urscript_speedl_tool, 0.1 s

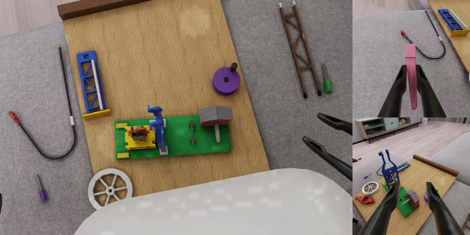R 188 492 81, -79 26 56, 58 1 81, 32. L -321 677 -11, 1 52 86, 99 -9 5, 11. Camera 781, 0 98 20, 100 0 0

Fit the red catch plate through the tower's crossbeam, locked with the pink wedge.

speedl(in_tool([0.040, 0.001, -0.012, -0.01, 0.02, -0.06]), a=5) # right
rq_move(36) # right
speedl(in_tool([0.033, -0.001, -0.022, 0.00, 0.00, 0.00]), a=5) # left
rq_move(255) # left
